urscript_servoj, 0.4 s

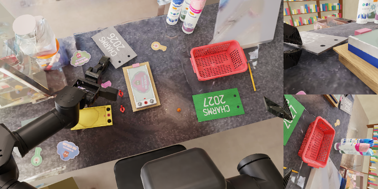R joints 22 -23 -71 -151 5 74 96, 269 -447 194, 77 30 -57, 37 -93 1, 95. L joints -91 52 -120 -106 -1 21 5, 603 105 24, 73 -50 -47, -38 27 -88, 9. Camera 166 54 931, 25 -6 -97, -25 -97 0
servoj([0.3766, -0.4075, -1.2465, -2.6340, 0.0847, 1.2881, 1.6759]) # right
rq_move(0) # right
servoj([-1.5865, 0.9014, -2.0868, -1.8465, -0.0143, 0.3622, 0.0808]) # left
rq_move(231) # left

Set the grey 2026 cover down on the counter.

servoj([-1.5846, 0.9028, -2.0848, -1.8519, -0.0081, 0.3694, 0.0776]) # left
rq_move(191) # left
